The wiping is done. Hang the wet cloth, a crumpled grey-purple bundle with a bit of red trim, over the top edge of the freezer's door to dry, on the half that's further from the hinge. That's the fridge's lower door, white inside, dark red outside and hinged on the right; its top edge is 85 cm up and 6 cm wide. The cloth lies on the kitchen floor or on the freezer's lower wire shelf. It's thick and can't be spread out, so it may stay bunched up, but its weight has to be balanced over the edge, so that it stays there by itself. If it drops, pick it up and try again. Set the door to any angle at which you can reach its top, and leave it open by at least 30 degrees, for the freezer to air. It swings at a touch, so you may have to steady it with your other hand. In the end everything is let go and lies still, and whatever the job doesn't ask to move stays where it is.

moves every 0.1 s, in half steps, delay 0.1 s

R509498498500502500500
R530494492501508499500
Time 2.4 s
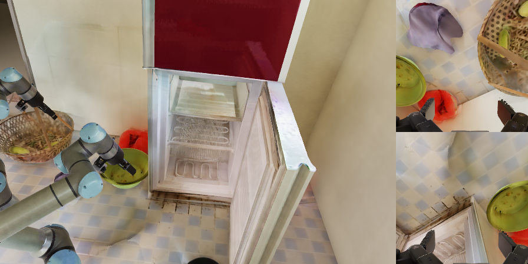C537 R450725466528588538422498562087 L329728558526590535420499560087

R565486483504518499500
R601478469504528499500
R630472451506536498500
R650470431507542496500
R664466408509546495500
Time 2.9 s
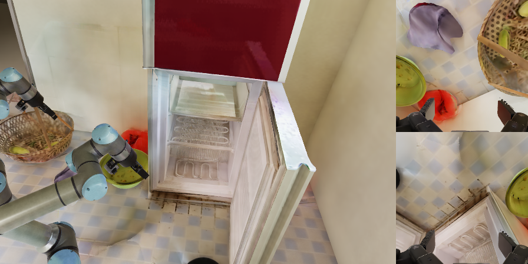C537 R470721459536587534435497576087 L329728558526590535420499560087

R673462384507550496500
R674460359506554495500
R664460335506556492500
R648462318506554492500
R630462307506552492500
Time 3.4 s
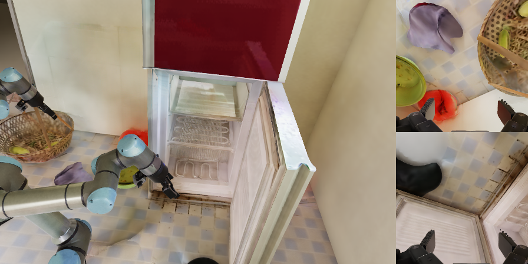C537 R511712424553583519474494597087 L329728558526590535420499560087

R609464304505550493500
R586468308503546492500
R563472324502540493500
R544478351502532493500
R528482387502524496500
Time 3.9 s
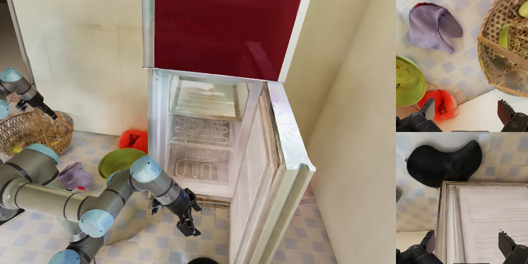C537 R529706386560580503506492600087 L329728558526590535420499560087

R515488430500516497500
R506494468501508499500
R502498490
hold
hold
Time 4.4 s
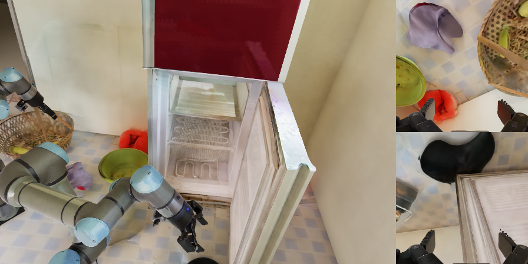C537 R532704374562579498515491598087 L329728558526590535420499560087

hold
R506504498503498503500
R522512491511498509500
R542524481523496517500
R561534467538496522500
R574540453551496524500
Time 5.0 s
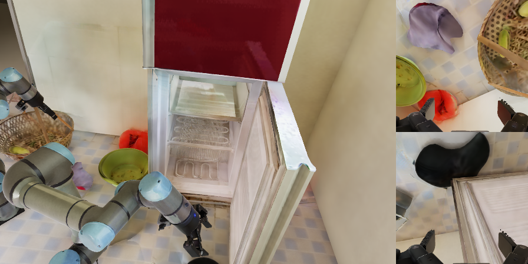C537 R537707372556583506515483597087 L329728558526590535420499560087

R583538440561500526500
R585532427567504524500
R585526411570508518500
R581518399570514513500
R574512391566516508500
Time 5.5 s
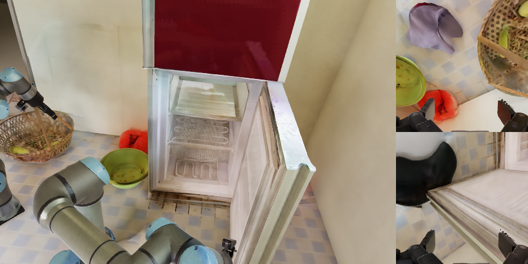C537 R555714356542577547523441577087 L329728558526590535420499560087

R564508395558518505500
R548508409544516501500
R530506441527512500500
R513502472511506501500
R503500495
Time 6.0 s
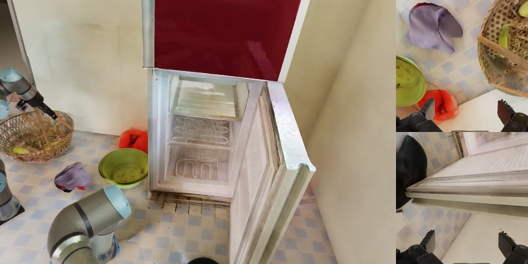C537 R567716336547558567532418548087 L329728558526590535420499560087

hold
hold
hold
R522500513500496500500
R575496548500490500500
R636496602500482500500
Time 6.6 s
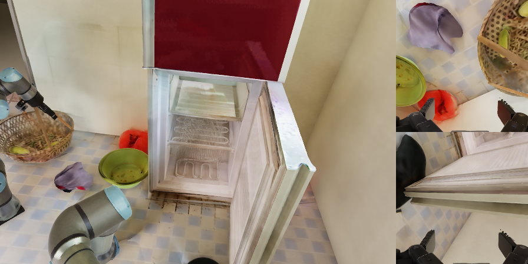C537 R571716339545557568532418548087 L329728558526590535420499560087

R670498646500478500500
R658504662500478500500
R610506627500484500500
R550504565500492500500
R512502516
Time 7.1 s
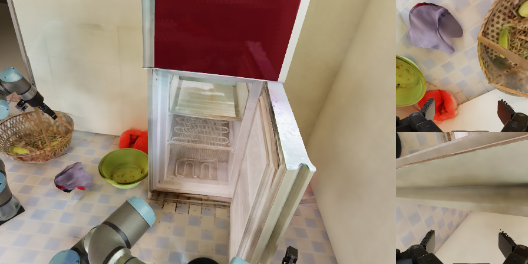C537 R600716366536558574525418552087 L329728558526590535420499560087

hold
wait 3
R489498502
R477498504
R467496505
R467496505
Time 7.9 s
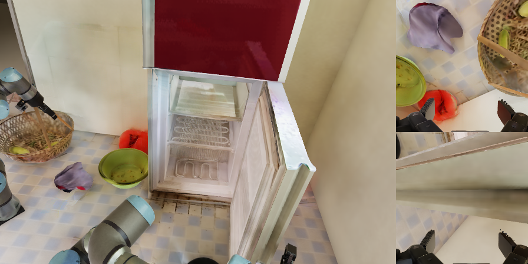C537 R598717367535557574525418552087 L329728558526590535420499560087

R477498501
R477498501500502500500
R474498501
R467496502500504500500
R467496502
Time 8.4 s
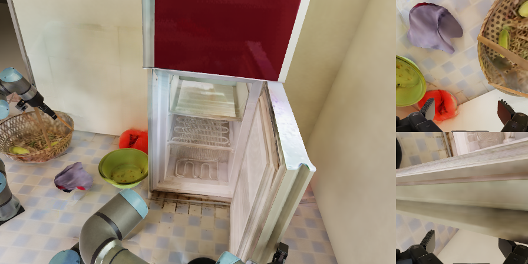C537 R592716368536557573526418551087 L329728558526590535420499560087

R467496502500504500500
R477496501
R477496501500504500500
R474496501500504500500
R466494504500506500500
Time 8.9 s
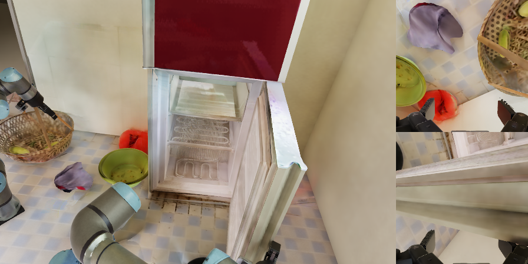C537 R586716368538557573527418551087 L329728558526590535420499560087

R467494502
R467496502499504501500
R467496502499504501500
R473498503
R473496503500504500500
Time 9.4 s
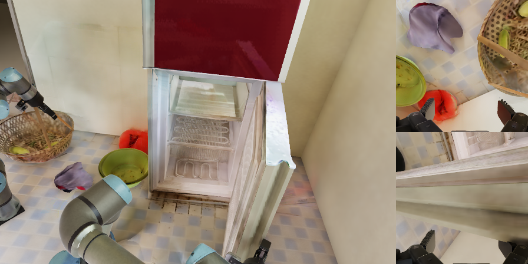C537 R578715369540558571529419550087 L329728558526590535420499560087

R473496503500504500500
R469496504500506500500
R470496505
R467496505500506500500
R467496505
